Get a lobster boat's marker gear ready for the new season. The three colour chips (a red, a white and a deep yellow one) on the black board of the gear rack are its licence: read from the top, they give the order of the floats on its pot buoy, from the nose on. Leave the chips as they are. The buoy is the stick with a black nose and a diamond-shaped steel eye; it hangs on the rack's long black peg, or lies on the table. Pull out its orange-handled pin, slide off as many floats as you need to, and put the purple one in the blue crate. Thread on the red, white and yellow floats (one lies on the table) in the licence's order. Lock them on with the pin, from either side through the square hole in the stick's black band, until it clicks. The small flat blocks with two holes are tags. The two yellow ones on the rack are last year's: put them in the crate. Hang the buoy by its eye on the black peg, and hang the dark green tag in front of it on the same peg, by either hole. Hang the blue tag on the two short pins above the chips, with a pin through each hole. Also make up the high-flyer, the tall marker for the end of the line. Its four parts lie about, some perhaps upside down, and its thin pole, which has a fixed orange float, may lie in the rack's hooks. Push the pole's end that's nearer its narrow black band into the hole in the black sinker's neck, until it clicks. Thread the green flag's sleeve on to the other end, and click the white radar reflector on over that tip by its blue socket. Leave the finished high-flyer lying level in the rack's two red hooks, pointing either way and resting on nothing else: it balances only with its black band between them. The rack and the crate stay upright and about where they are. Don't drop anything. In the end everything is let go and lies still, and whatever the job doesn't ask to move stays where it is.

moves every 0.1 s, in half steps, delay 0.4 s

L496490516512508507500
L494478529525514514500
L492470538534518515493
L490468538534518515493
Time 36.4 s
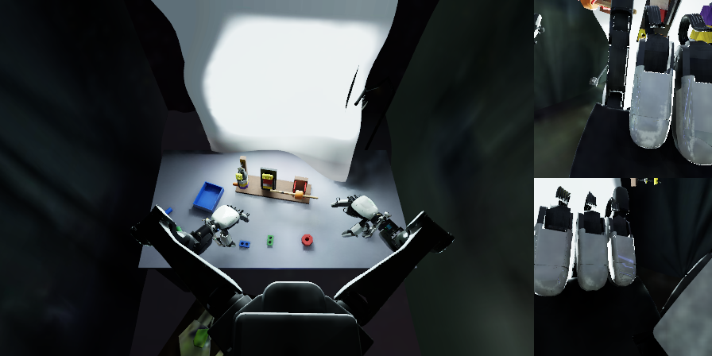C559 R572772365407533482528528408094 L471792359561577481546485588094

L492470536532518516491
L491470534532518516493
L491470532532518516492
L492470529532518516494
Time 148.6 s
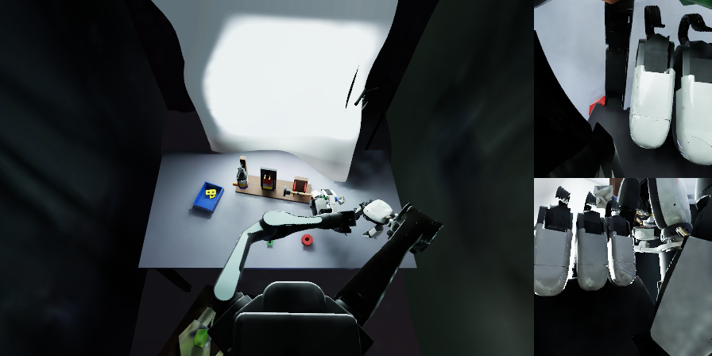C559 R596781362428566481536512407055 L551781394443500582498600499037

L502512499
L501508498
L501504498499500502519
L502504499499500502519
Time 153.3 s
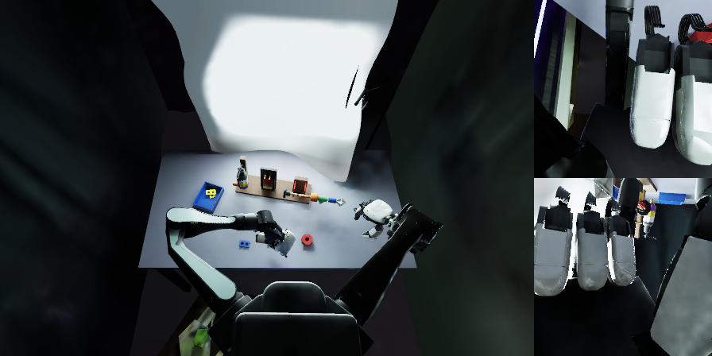C559 R596781362428566481536512407055 L497794348439579502577561482045

L467494508503462480500
L466492512505462480500
L467490516505462482500
L464488519505460482500
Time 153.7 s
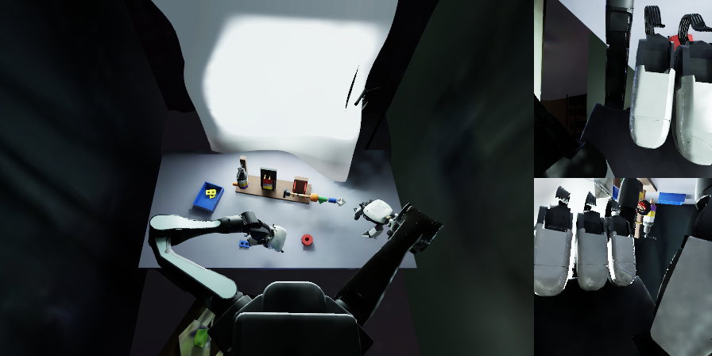C559 R596781362428566481536512407055 L491795347451586486587550501045

L467486522510462483500
L467484524510462483500
L470482527511468482500
L473480529511466480500
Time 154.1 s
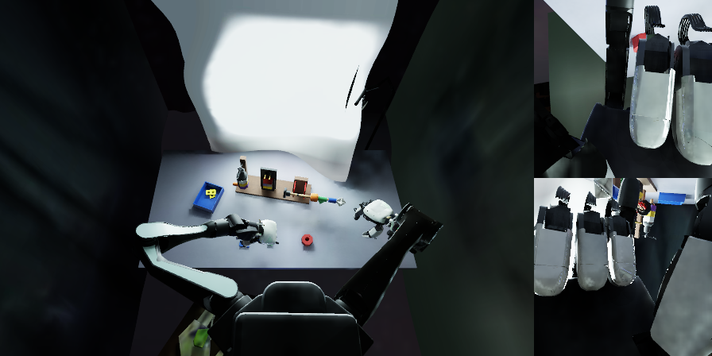C559 R596781362428566481536512407055 L485793349467592477589538524045

L476480526510464478500
L480482525510466478500
L488484522508466477500
L494484521507468475500
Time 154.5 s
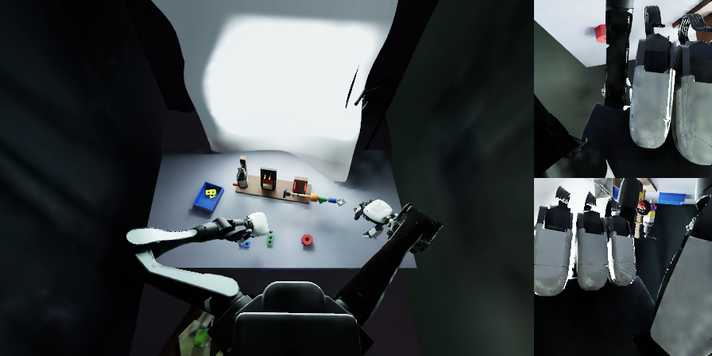C559 R596781362428566481536512407055 L480791353485596476585524547045

L498490515505472476500
L497494511505478482500
L496504507501476483500
L497510503499472482500
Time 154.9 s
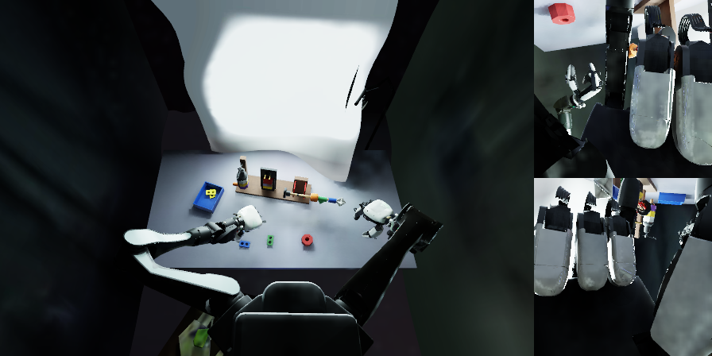C559 R596781362428566481536512407055 L478788357506598481574509567045

L489522499496468480500
L488532493494466481500
L480544487492464486500
L477544484492466488500
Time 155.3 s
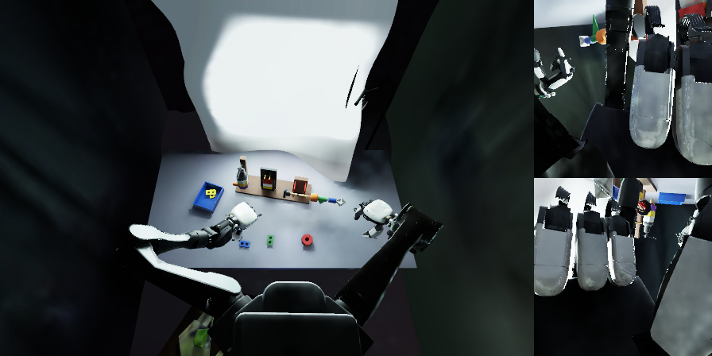C559 R596781362428566481536512407055 L477787360522596486561498579045

L483534484493478492500
L486528487494484495495
L485522490498486499495
L485520490498486499500
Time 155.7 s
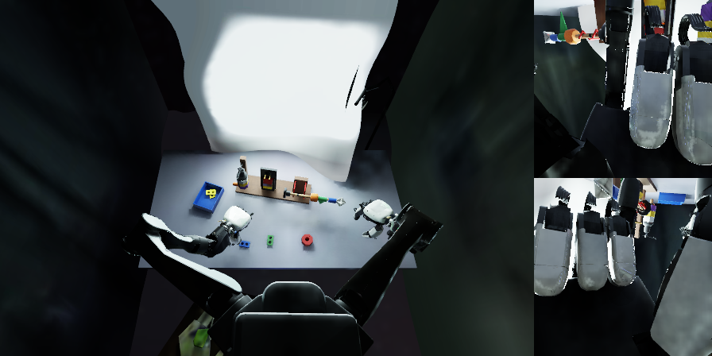C559 R596781362428566481536512407055 L473793358536593489540495591045

L489518491498490499500
L491514492498492499500
L492512494498492499500
L492512494498492499500
